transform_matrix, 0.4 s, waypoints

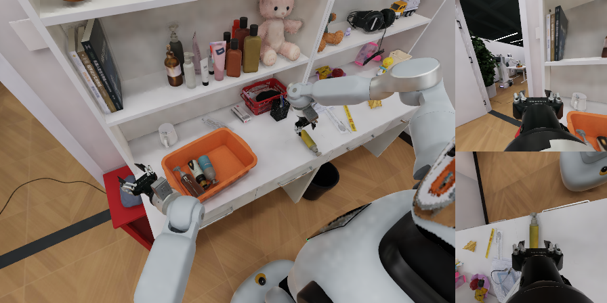R 487 -500 93, -10 -40 -91, 22 89 -41, 67. L 614 322 266, 93 33 -18, 33 -94 -7, 68. Camera 86 246 895, 51 -33 -79, -55 -84 0
right matrix: -0.971 0.220 -0.098 0.487 0.241 0.886 -0.397 -0.500 -0.001 -0.409 -0.913 0.093; gripper: 0.067
left matrix: 0.189 0.327 0.926 0.614 -0.007 -0.943 0.334 0.322 0.982 -0.070 -0.176 0.266; gripper: 0.068

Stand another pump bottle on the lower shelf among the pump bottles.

right matrix: -0.971 0.219 -0.099 0.478 0.241 0.886 -0.396 -0.527 0.001 -0.408 -0.913 0.027; gripper: 0.068
left matrix: 0.189 0.327 0.926 0.614 -0.007 -0.942 0.334 0.322 0.982 -0.070 -0.176 0.266; gripper: 0.069
